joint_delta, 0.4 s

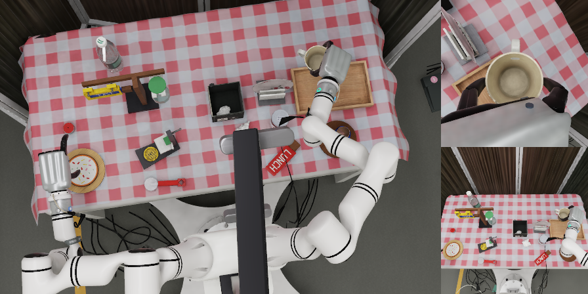R joints 41 -86 44 -88 -7 73 -54, 543 -345 183, 36 24 -90, 81 -55 18, 80, tips 3 53 131, 4 149 138, -8 89 82, -26 88 79, -46 93 78. L joints -7 -68 -3 -88 82 87 5, 353 436 215, 53 -25 -81, 85 9 52, 103, tips -4 36 131, -5 155 139, 9 85 83, 27 86 78, 45 93 75. Camera 37 37 1814, 17 -2 -99, -14 -99 0

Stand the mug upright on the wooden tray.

R490389517575531544579454t500499500i500499500
